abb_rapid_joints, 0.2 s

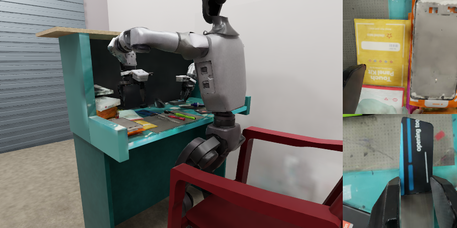R joints -58 -58 62 -14 34 41 42, 242 -68 68, 0 48 -88, 100 -1 -1, 23. L joints -69 93 -69 14 32 -91 -48, 166 283 118, -18 1 -98, 1 100 0, 81. Camera -523 729 276, 71 -66 -25, -68 -73 0
T_ROB_R: MoveAbsJ [-58.0,-57.7,62.3,-14.4,33.8,41.1,42.2], vmax, fine, tool0;
T_ROB_R: g_MoveTo 23.3;
T_ROB_L: MoveAbsJ [-68.9,92.7,-69.1,13.7,32.0,-91.2,-48.1], vmax, fine, tool0;
T_ROB_L: g_MoveTo 81.1;

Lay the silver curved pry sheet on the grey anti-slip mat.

T_ROB_R: MoveAbsJ [-64.3,-55.0,71.3,-8.9,20.7,23.3,56.6], vmax, fine, tool0;
T_ROB_R: g_MoveTo 6.1;
T_ROB_L: g_MoveTo 81.4;
